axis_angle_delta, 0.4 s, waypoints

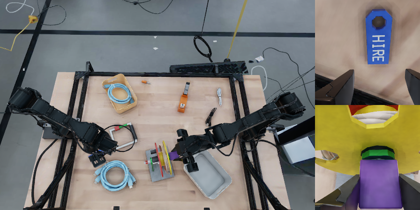R -127 -70 130, -18 69 -70, 97 24 -2, 34. L -107 314 70, -14 24 -96, -85 -53 -1, 48. Camera -301 6 1029, 42 0 -91, 1 -100 0

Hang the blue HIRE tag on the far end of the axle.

right rotation: 1.00 -0.01 0.04 0.7; gripper: 2.2
left position: -0.3 0.2 -1.9; rotation: 0.97 -0.06 0.22 0.6; gripper: 4.8
